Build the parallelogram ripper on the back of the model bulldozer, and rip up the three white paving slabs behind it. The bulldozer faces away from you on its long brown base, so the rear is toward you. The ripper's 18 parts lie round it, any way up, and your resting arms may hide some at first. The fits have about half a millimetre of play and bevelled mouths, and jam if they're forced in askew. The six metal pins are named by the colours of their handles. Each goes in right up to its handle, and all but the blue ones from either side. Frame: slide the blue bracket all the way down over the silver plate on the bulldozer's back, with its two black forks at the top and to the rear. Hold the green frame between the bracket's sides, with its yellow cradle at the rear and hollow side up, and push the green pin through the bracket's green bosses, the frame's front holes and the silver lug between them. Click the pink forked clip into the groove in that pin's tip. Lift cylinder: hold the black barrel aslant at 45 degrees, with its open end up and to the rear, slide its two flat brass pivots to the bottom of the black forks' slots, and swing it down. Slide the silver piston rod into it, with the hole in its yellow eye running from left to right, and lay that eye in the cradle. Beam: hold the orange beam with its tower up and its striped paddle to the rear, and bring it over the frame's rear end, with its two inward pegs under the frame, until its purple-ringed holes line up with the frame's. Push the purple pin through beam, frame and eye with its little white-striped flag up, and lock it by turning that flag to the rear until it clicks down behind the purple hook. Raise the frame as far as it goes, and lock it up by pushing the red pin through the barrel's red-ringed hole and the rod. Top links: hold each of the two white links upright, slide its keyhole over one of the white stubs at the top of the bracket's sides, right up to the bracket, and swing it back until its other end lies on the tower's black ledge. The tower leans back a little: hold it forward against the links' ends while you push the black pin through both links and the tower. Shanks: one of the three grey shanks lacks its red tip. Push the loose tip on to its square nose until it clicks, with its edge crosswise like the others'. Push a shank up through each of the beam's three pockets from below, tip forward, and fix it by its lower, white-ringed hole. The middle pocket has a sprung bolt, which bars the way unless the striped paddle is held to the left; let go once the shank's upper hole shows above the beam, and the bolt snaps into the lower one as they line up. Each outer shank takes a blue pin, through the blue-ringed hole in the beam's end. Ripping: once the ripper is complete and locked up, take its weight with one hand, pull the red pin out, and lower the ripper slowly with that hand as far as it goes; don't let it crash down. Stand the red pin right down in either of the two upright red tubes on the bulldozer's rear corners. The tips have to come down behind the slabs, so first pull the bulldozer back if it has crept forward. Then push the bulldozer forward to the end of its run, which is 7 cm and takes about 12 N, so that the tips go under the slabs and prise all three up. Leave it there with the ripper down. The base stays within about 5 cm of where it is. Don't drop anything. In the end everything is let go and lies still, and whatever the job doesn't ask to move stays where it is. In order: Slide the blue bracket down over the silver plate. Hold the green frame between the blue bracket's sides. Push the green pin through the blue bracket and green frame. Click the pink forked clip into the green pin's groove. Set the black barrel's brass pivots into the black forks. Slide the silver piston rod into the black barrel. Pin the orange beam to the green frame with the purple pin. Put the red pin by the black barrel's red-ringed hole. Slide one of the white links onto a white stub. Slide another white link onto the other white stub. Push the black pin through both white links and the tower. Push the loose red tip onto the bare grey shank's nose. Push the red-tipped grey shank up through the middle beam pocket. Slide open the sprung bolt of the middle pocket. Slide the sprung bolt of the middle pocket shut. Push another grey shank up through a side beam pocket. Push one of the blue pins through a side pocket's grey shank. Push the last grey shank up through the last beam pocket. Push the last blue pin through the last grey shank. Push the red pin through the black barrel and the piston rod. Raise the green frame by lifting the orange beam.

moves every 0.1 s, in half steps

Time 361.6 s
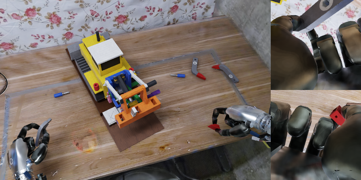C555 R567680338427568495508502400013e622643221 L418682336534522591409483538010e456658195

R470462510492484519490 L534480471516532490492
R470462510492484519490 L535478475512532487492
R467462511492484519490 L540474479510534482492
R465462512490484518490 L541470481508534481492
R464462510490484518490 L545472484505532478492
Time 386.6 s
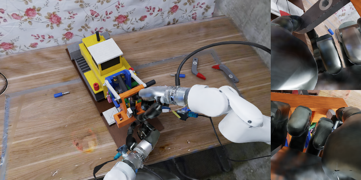C555 R496664340425558469526483405000e621640300 L501699351471522593595494531010e481662204

R499500496 L502484501
R499500496 L499484502
R499500496 L499484502
R499500496 L499484502499500497492
R499500496 L499484502
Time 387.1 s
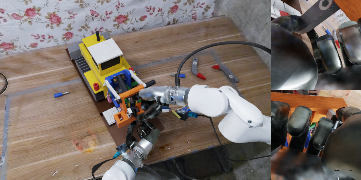C555 R496664340425558469526483405000e621640300 L501697351472523593595493530010e481662203

R499500496 L499480504502498501492
R499500496 L501478504506498502492
R499502496 L500500500500500500492
R499502496 L500500500
R499502496
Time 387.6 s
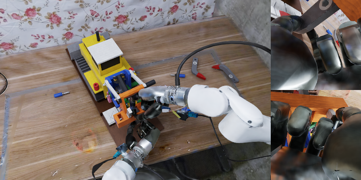C555 R496664340425558469526483405000e621640300 L500696351471524593595494531010e482662203

R499502496
R501502496
R501502496 L500496500502500501492
R499502496 L500492500
R499502496 L501492503
R499502496 L501492503
R501502496 L501492503
R501502496 L501490504
R501502496 L500490506
